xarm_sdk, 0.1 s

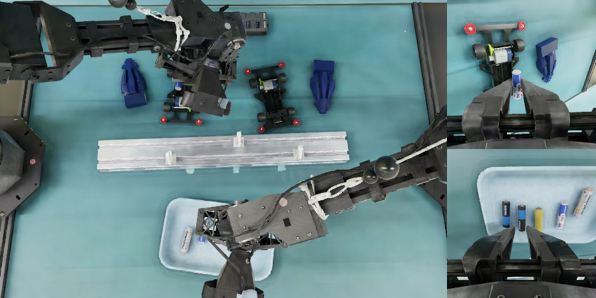R -127 -22 57, 1 -2 -100, 14 99 -2, 17. L 173 98 58, 1 50 -87, 3 86 50, 12. Camera -180 9 792, 27 0 -96, 0 -100 0
right.set_servo_cartesian([-126.9, -21.9, 56.7, -178.7, 1.0, 172.2])
right.set_gripper_position(217)
left.set_servo_cartesian([173.5, 98.0, 58.3, 149.9, -0.5, 178.5])
left.set_gripper_position(151)

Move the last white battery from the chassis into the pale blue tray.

right.set_servo_cartesian([-101.5, -48.4, 105.3, -180.4, 0.5, 172.6])
right.set_gripper_position(216)
left.set_servo_cartesian([162.0, 92.5, 101.4, 152.1, -0.4, 177.9])
left.set_gripper_position(0)
